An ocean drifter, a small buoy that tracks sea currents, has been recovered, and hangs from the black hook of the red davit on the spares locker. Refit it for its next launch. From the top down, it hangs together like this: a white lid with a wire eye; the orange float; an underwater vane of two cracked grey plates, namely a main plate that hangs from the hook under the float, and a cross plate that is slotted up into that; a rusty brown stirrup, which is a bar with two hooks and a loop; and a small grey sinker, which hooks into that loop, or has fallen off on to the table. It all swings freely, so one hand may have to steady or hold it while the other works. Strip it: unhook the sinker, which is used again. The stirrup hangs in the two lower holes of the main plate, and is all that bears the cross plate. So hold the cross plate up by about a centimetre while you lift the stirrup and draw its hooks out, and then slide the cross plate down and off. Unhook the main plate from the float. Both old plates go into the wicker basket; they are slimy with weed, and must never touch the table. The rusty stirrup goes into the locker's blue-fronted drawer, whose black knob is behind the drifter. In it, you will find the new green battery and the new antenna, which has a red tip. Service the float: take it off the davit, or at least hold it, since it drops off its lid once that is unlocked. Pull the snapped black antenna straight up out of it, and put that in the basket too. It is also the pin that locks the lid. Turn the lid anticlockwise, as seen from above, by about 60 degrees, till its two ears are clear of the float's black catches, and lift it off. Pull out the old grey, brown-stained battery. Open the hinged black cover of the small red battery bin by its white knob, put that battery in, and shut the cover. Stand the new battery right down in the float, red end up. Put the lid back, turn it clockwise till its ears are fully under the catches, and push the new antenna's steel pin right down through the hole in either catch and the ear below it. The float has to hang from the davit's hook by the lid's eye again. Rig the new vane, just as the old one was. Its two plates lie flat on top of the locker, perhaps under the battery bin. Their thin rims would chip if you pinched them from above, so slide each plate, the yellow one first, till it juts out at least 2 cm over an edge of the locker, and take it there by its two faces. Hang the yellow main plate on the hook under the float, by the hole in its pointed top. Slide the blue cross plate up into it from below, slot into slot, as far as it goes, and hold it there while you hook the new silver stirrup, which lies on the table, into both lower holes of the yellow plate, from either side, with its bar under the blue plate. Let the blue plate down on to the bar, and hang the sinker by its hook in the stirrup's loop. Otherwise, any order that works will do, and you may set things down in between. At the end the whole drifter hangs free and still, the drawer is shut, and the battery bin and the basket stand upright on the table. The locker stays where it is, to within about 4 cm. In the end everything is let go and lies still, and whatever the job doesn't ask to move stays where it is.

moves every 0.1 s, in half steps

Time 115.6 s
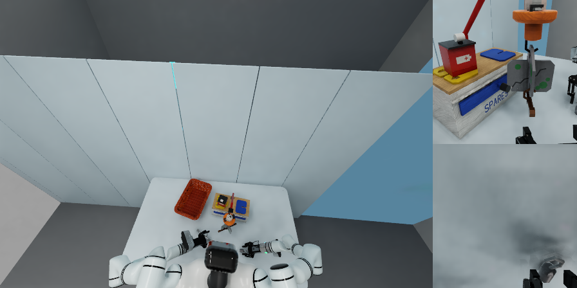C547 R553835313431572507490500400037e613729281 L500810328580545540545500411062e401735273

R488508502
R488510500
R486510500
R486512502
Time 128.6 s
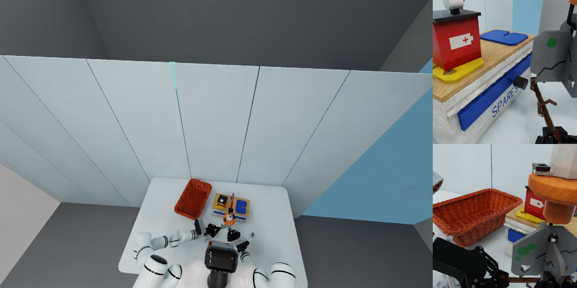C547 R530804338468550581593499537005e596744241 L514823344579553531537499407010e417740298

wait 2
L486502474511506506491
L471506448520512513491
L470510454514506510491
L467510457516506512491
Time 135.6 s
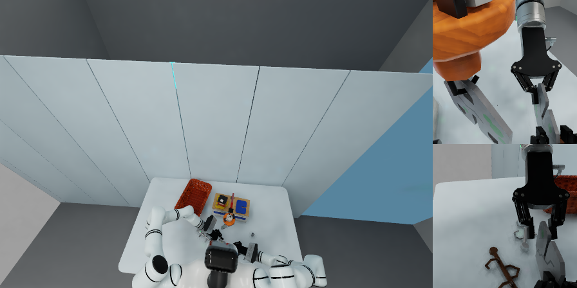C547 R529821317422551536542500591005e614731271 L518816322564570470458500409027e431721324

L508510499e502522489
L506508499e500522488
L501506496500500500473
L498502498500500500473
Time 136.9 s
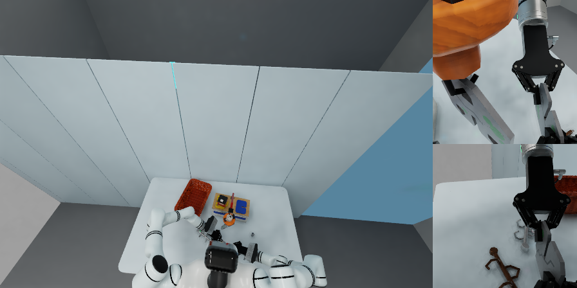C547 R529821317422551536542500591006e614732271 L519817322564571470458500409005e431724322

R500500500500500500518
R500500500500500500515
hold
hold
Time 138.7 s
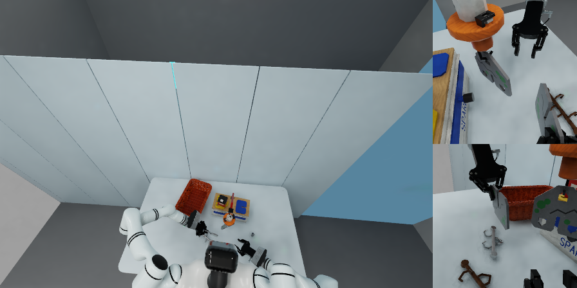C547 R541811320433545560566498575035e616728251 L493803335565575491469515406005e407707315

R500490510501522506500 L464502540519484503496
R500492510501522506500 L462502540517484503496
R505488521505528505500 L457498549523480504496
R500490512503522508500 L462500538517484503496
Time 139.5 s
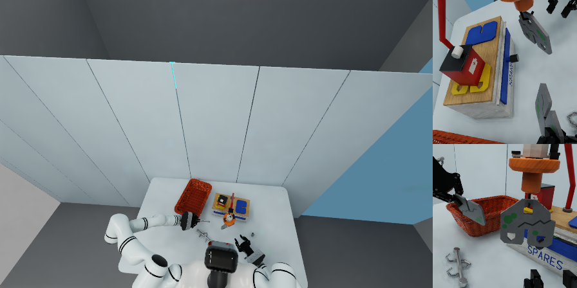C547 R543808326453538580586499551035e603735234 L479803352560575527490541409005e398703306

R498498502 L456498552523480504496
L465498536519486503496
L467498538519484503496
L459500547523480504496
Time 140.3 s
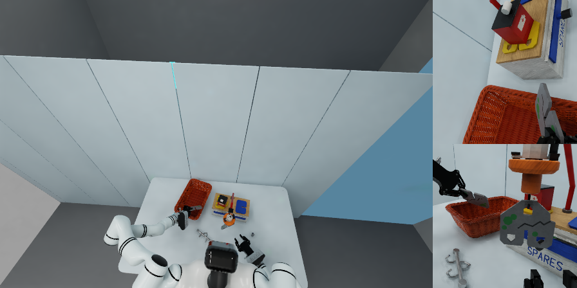C547 R543808326453537580586499551035e603735234 L466801372545565561507566425005e398706305

L483506545506494501496e494540475
L480516552
L479512560
L489516558
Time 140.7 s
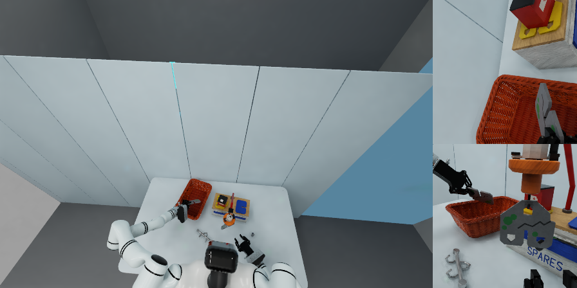C547 R543808326453537580586499551035e603735234 L462803384544564563508567426005e399713302

L492522562
L496524551
L501540532
L503558522
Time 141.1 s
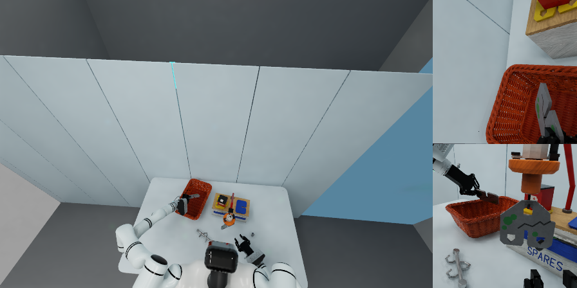C547 R543808326453537580586499551035e603735234 L460806395544563564507568427005e403723302

L508572511
L513572506495498495496
L513572506495498495496
L515568508497498494496
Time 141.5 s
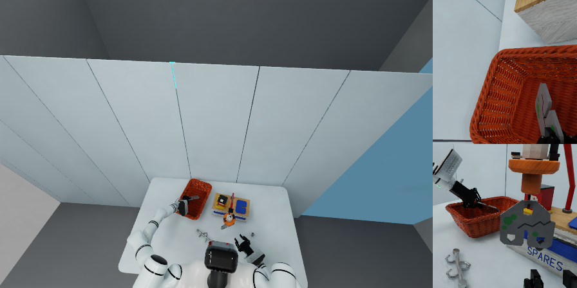C547 R543808326453537580586499551035e603735234 L459820399543564564507568427005e416738301

L521538503497500494522
L522512497497500494522
L508498501500500498517
hold
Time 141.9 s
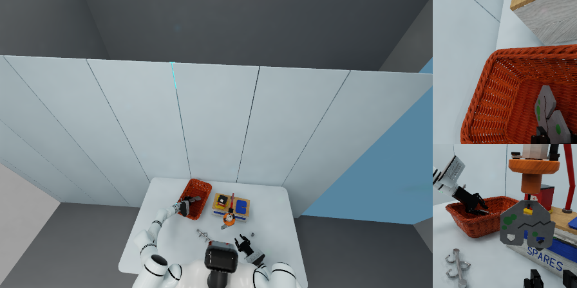C547 R543808326453537580586499551035e603735234 L461825399544564563509567426025e422741302

hold
hold
hold
L489476483
L479452469
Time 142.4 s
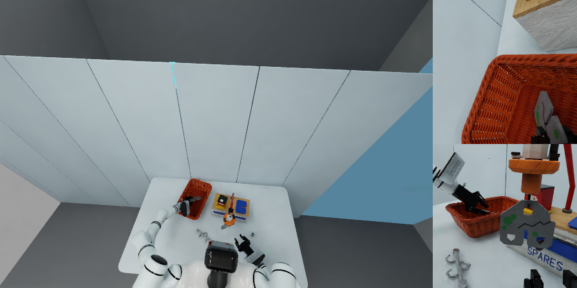C547 R543808326453537580586499551035e603735234 L463821397546564562510566425025e418739300

L456446464
L456468479501500506500
L470466474
L482452462
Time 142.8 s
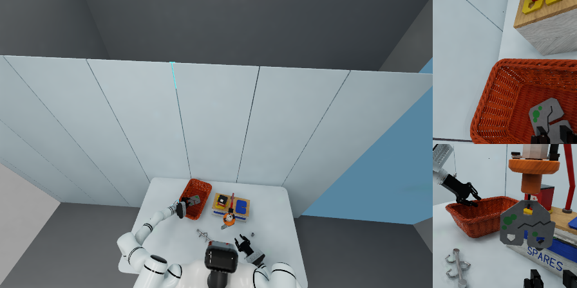C547 R543808326453537580586499551035e603735234 L459812390545564562510566425025e405730296

L478448461
L490458461
L515464453
L528462457
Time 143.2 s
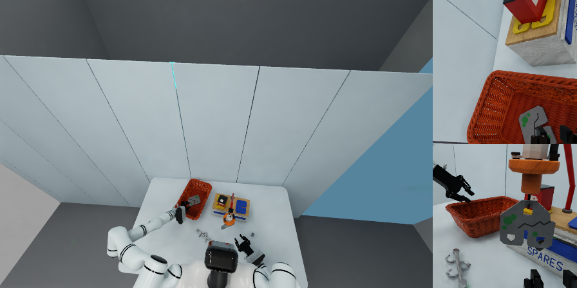C547 R543808326453537580586499551035e603735234 L460806380545565561510564424025e397717297

L528458469507500503500
L537464466e504458528
L544468461e504478515
L527482476
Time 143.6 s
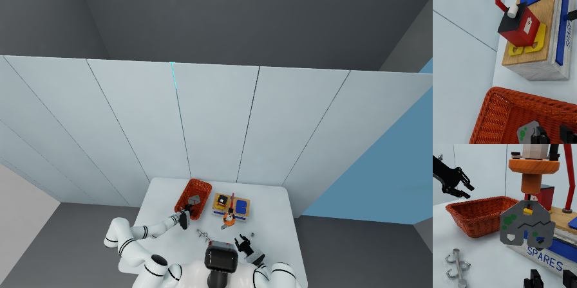C547 R543808326453537580586499551035e603735234 L468799371545564563509567426025e398707304

L526484472
L536478462
L551472451e502510500
L530480475e496518486
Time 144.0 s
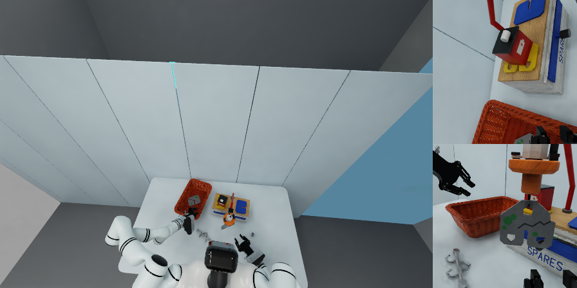C547 R543808326453537580586499551035e603735234 L476795364545564563507567426025e399707305

L527488467
L534484458
L552476447
L534484470e501536484
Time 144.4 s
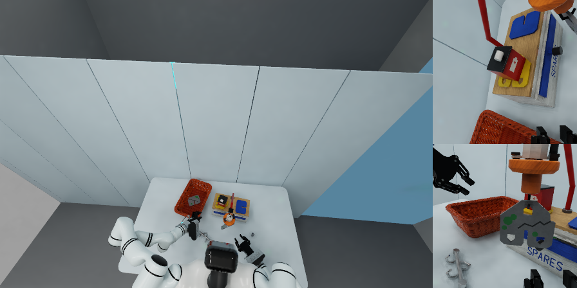C547 R543808326453537580586499551035e603735234 L482791357544564563509567426025e400710306

L533484468503502493500e489548457
L535486454502502488500
L546480448504506487500
L545482454506506485500e496554436
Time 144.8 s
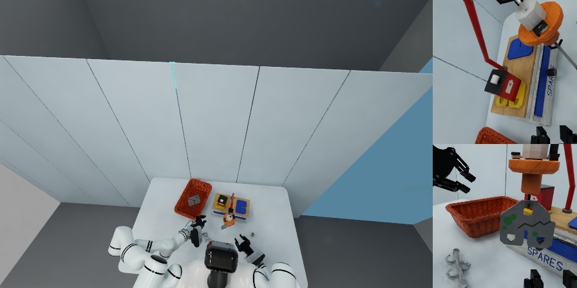C547 R543808326453537580586499551035e603735234 L492787348551558564510569429025e399720297

L551484453505504481500e497560417
L542498461484502478500
L532508475471502480500
L523512490468498489500e507480541
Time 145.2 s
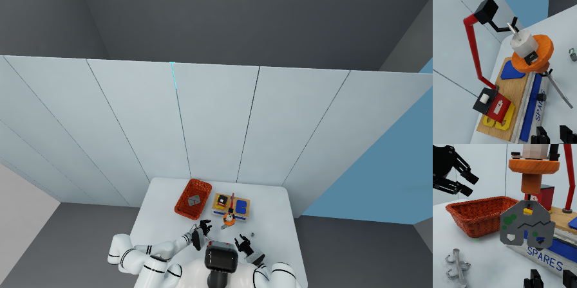C547 R543808326453537580586499551035e603735234 L500787341559558556519558420025e399724292

L523518492467494493500e516486550
L525516494468492489500
L528516496471494484500
L526518496474496478500
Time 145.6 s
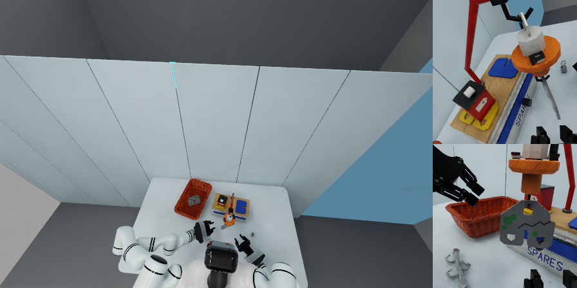C547 R543808326453537580586499551035e603735234 L505791339563563545527536411025e401722299

L526518496476496473500e496506486
L519520493476496475500
L517516493478498479500
L515512496483500482500
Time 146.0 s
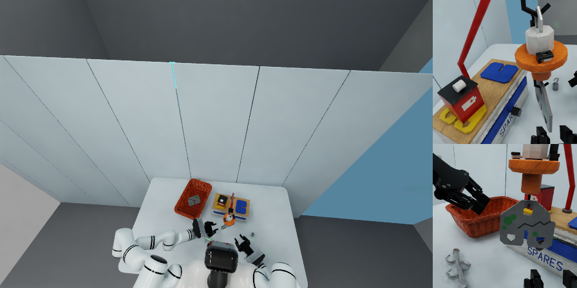C547 R543808326453537580586499551035e603735234 L509794338572559536533516407025e401723297

L508506499490500489500
L508504499493498491500
L508506499490498489500
L508510497490498489500
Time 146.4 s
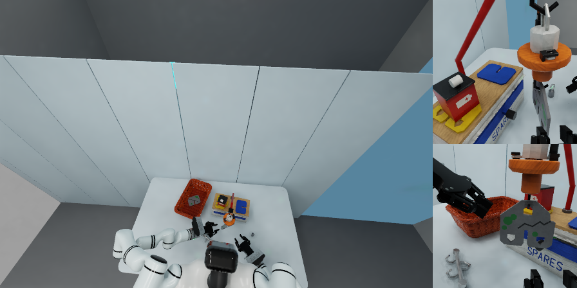C547 R543808326453537580586499551035e603735234 L511795338576556533535508407025e401725297

L510508498490500489500
L512508496488500488500
L506504499493500493500
hold
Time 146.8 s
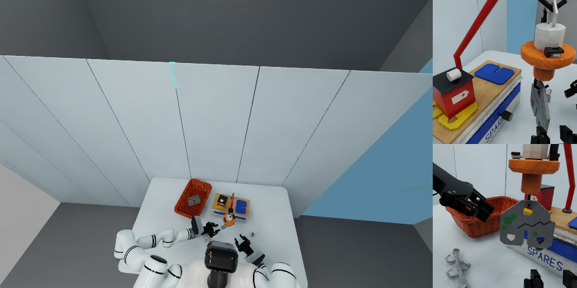C547 R543808326453537580586499551035e603735234 L512797337579553530535500406025e402726297

hold
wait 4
L524516508500498500500
L547532515500496500500
L544526509
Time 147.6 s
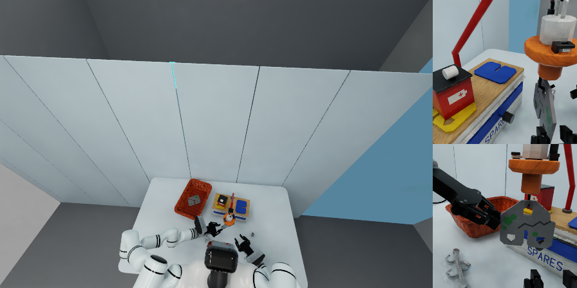C547 R543808326453537580586499551035e603735234 L516800339579553531537500407025e405730298

L536516509
L530520513
L522512509502500500475
L510502500502500500475
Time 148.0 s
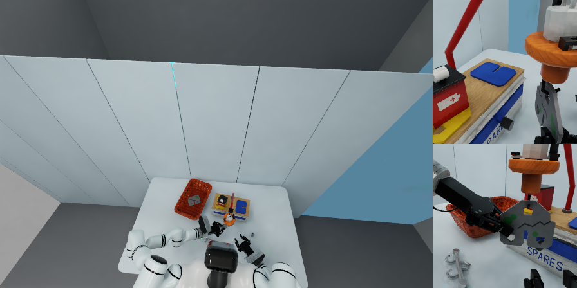C547 R543808326453537580586499551035e603735234 L522803341579553531537500407010e411734299

L500500502500500500486
hold
hold
hold
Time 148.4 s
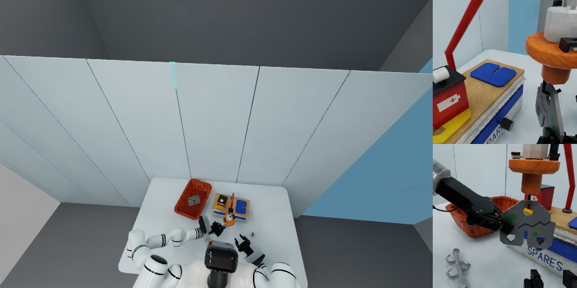C547 R543808326453537580586499551035e603735234 L522803341579553531537500407005e411734299

L500492498
L500484498
L504484487
L505492483
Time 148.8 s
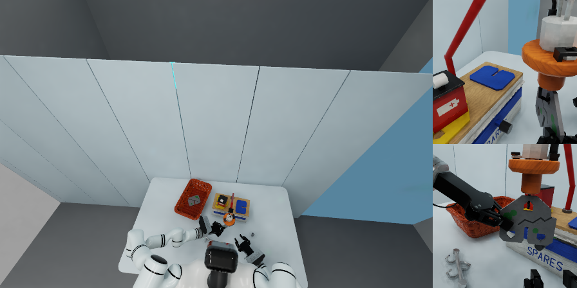C547 R543808326453537580586499551035e603735234 L523801339579553531537500407005e410734299

L506496485
L506500487
L506500487
L506500485
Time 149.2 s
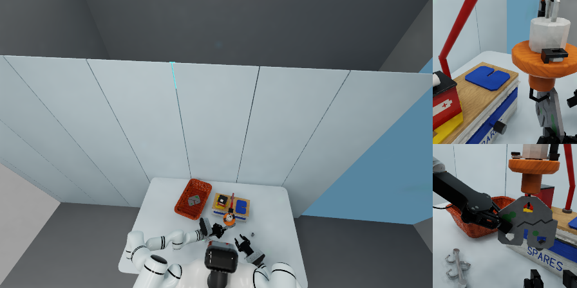C547 R543808326453537580586499551035e603735234 L524801337579553531537500407005e410735298

L506500485
L506500485
L506498489
L503498493
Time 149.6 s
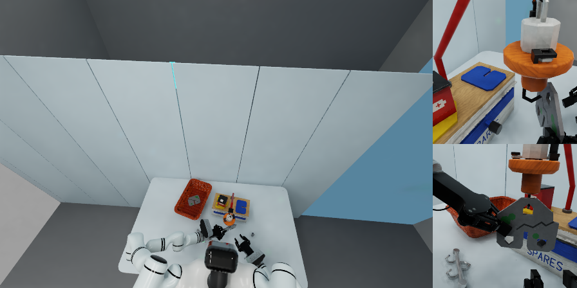C547 R543808326453537580586499551035e603735234 L524801335579553531537500407005e410736296

hold
hold
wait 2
L474496488
L446492478
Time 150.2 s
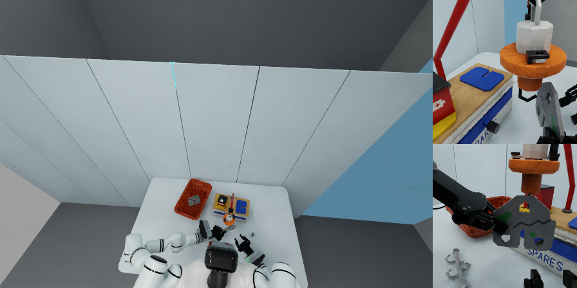C547 R543808326453537580586499551035e603735234 L522799333580552531536500407005e408735294

L426494477
L445496486
L445496499505498505496
L436494506509500509496
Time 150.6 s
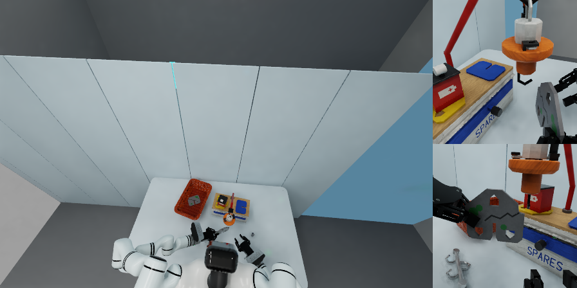C547 R543808326453537580586499551035e603735234 L510798330578553532536503407005e400729288

L434498506507500509496
L439502524512502514496
L441504538517502520496
L446504543519502519496
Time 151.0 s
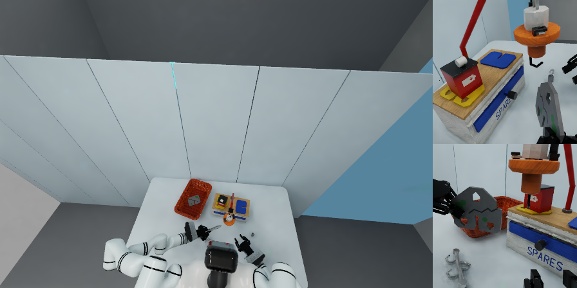C547 R543808326453537580586499551035e604734234 L498799335573558537535515407005e395722286

R526492512 L452502540517502518496
R552482524 L450504542517502520496
R568476532 L447504547520502521496
R539486518 L470500529512502512496
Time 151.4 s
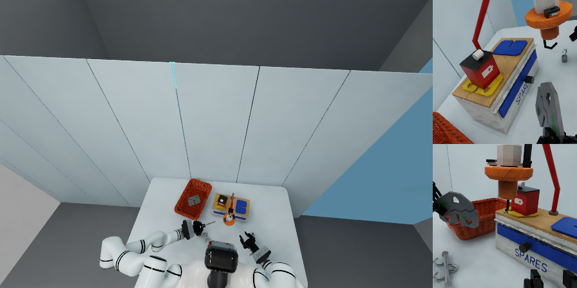C547 R552805330453537580586500551035e609731238 L489800343566562543531530410005e393718287

R524484525499494496527 L467500532512502512496
R518478538498488498527 L452502542517502518496
R521474545499488496517 L445504547519502519496
R502476550497482492500 L447504547519502519496
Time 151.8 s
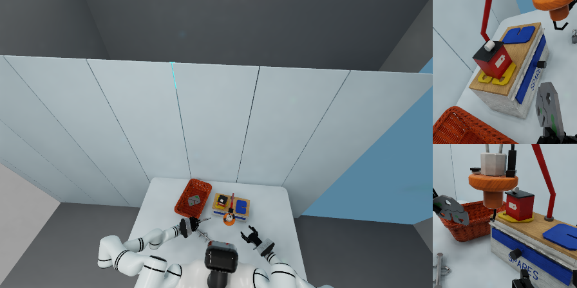C547 R555801337448540575582500557061e616726247 L480800350559564549525543413005e393716287

R483474557493476491500 L443506548520502521496
R477470558497474492500 L446506543517500520496
R477472558497472492500 L446504545517500520496
R475474561496472490500 L445504549520502521496
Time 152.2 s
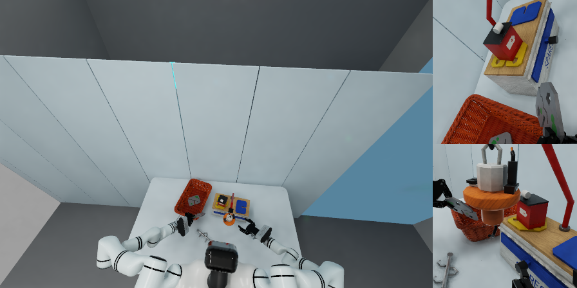C547 R550797347437546563571501570061e622718266 L470801359551565556516557420005e392715287

R480470566500474490500 L449504549519502519496
R477470562498474490500 L460506553512500514496
R476470565496474488500 L469508560507500509496
R474462567500474490500 L475504563509502507496
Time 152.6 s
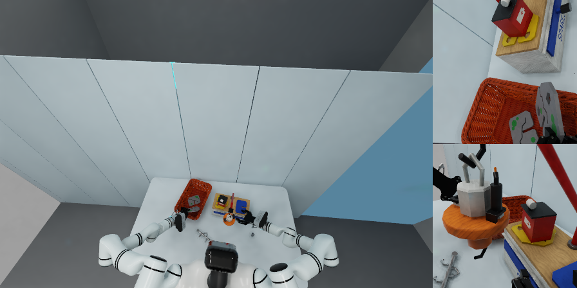C547 R546793358431552550559501581061e620707288 L461803371544565562510565425005e393716290

R470470564503476491500 L486504565505502503496
R467478560501478494500 L493508568
R460480557499478496500 L496504578
R469486537501484496500e469500537 L502502548
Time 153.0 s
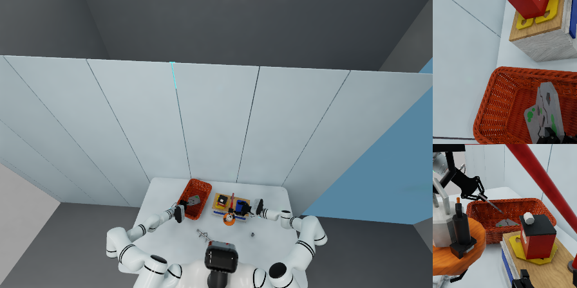C547 R541789369427556540548501588061e612701304 L457805384544565563508566426005e397717297

R459500535502492498500e475524522 L507510533
R453524534 L505524532
R444528541 L502528538
R457512523 L509540529
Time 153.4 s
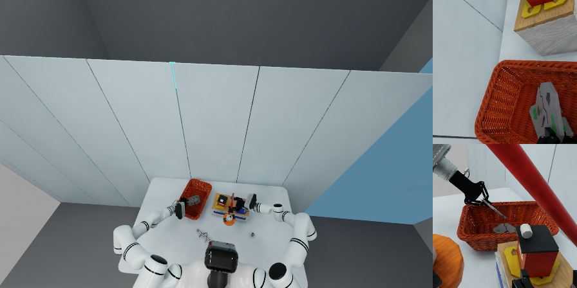C547 R533791377427556538547500589061e606706309 L457810390544565563508567426005e402723300

R481506505 L512554522
R496502499 L513564518
L517564518
L516538510499500496522
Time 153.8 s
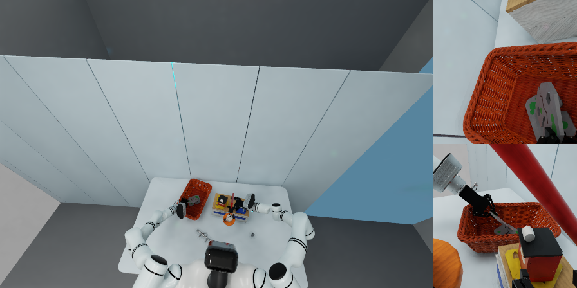C547 R532792377427556538546500589061e605707310 L457822394543565563508567426006e411733301

L518512499499500496522
L508498501500500498517
L500498502
hold
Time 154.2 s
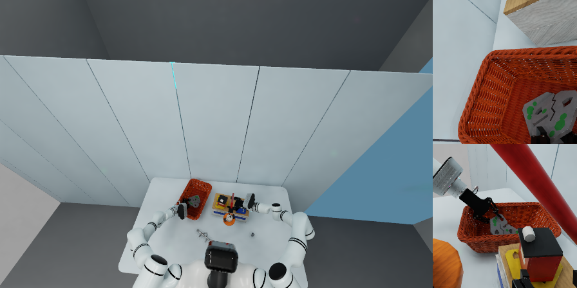C547 R532792377427556538546500589061e605707310 L459823394544564562509566426025e413735302

L499496504
L501496504
L490474487
L479452471
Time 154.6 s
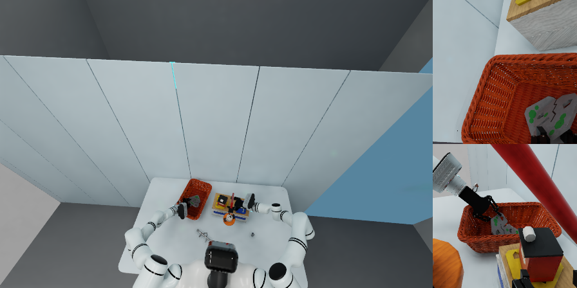C547 R532792377427556538546500589061e605707310 L459819392546564562509566426025e410732301

L460446464
L462466476
Re503508495 L469466470
Re503508495 L472456462
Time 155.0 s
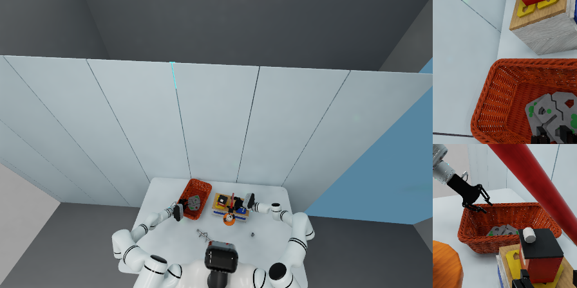C547 R531792377426556538546500589061e605707309 L455810386545564562509566426025e400723296

L468458463
L472474462493484493509
L485484456485472484509
L494494450481470483506
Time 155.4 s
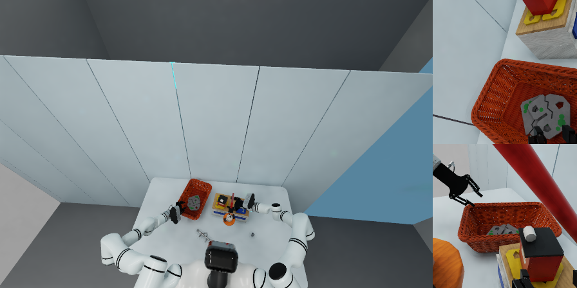C547 R532792377427556538546500589061e606707309 L452804378542564564523560424033e394717290

L493498455481470483500
L497502454481470483500
L497504454481470481500
L499502454483470480500
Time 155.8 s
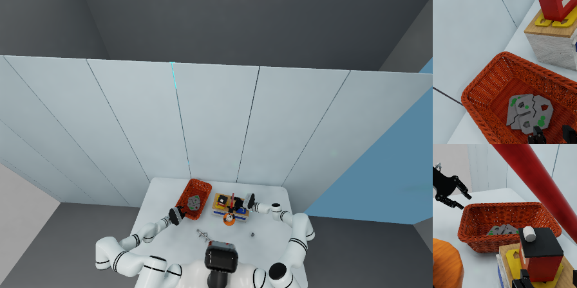C547 R532792377427556538546500589061e606707309 L452804369538567563546545424033e391714285

L497502454483470482500
L500502451481470481500
L501502453481470481500
L499502454483470480500e497512458
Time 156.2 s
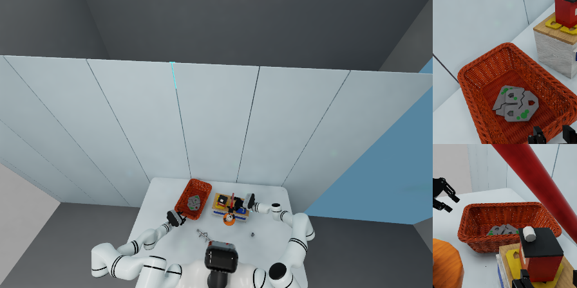C547 R532792377427556538546500589061e606707309 L453803360534570562567528431033e390715279

L499502454483468480500e499514456
L499504468488480488500
L502502473490484489500
L502500473488482488500
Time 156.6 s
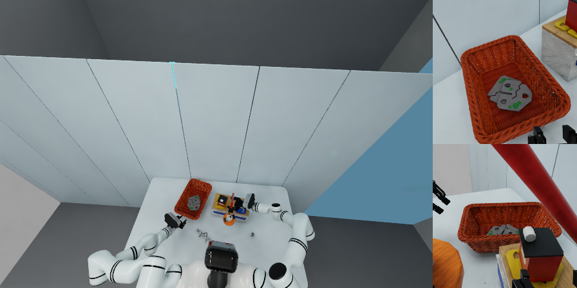C547 R532792377427556538546500589061e606707309 L453803354532572561579515440033e390716274

L503502469488482488500
L499502484493490495500
L500502486493490495500
L502500486495490493500e503508481
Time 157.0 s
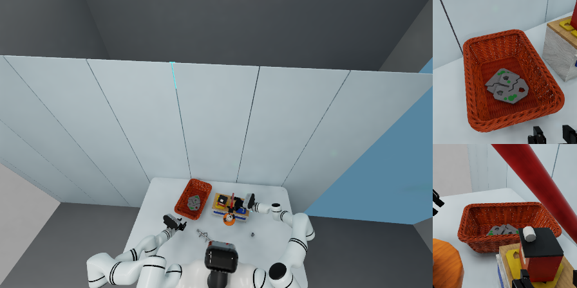C547 R532792377427556538546500589061e606707309 L453803350531574560584508447033e390717271

L501500484495490493500e503508479
L501504482493490493500
L502502486495490493500
L502500486495490495500
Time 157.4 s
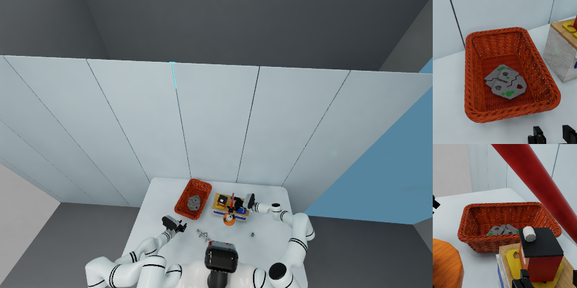C547 R532792377427556538546500589061e606707309 L454804347530575559588503452033e390718268

L500500488495492497500
L501500494
hold
hold
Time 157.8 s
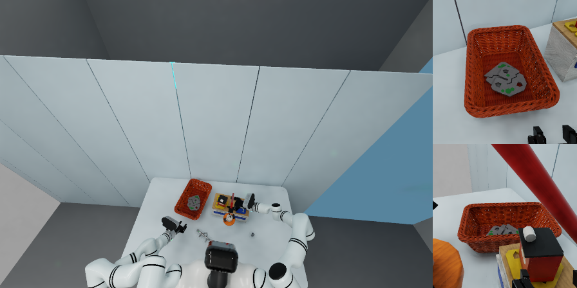C547 R532792377427556538546500589061e605708309 L454804346530575559589501454033e391718267

hold
R485512506
R474520512
R468522513
R475514510
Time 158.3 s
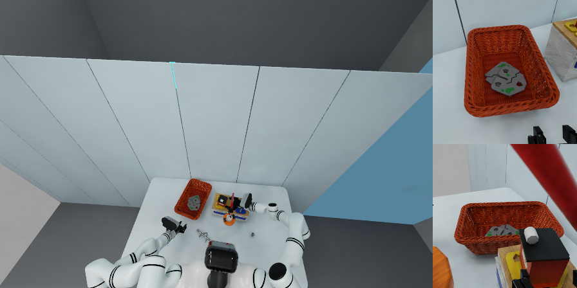C547 R528795379427556538546500589061e602711311 L454804346530575559589501454033e391718267

R479512505
R483510507
R485510506
R490506504
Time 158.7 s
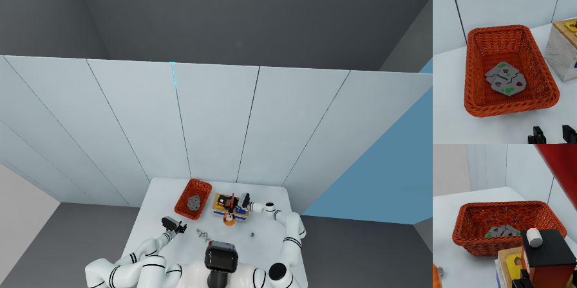C547 R525797380427556538546500589061e599713312 L454804346530575559589501454033e391718267

R490506502
R490506504
R486508504
R486508504
